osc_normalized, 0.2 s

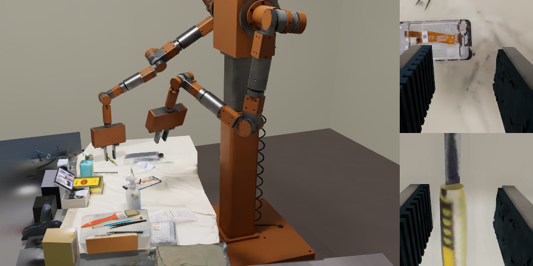R 557 -281 13, 0 0 -100, -97 -24 0, 31. L 381 61 212, 14 -40 -91, -94 -35 1, 29. Base. Camera 769 1804 887, -29 -89 -34, -95 31 0

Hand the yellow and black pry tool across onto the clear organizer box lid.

[-0.002, -0.002, -0.003, 0.000, 0.000, 0.000, 0.27, 0.000, 0.000, 0.000, 0.000, 0.000, 0.000, 0.31, 0.000, 0.000, 0.000]
